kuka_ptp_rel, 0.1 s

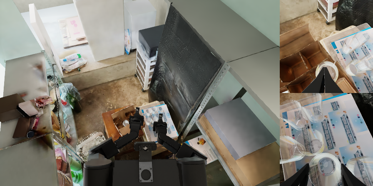R joints -19 23 55 -94 -34 -55 43, 434 -149 6, 64 -4 -77, -7 -100 -1, 48. L joints 26 -12 -61 96 16 52 -56, 461 22 102, 76 -10 -65, -15 -99 -2, 0. Camera -110 39 1289, 55 -3 -84, -3 -100 2

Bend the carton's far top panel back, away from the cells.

R: GRIP(39.0)
L: PTP_REL {A1 -0.95, A2 -0.74, A3 1.33, A4 0.25, A5 0.01, A6 1.12, A7 2.98}
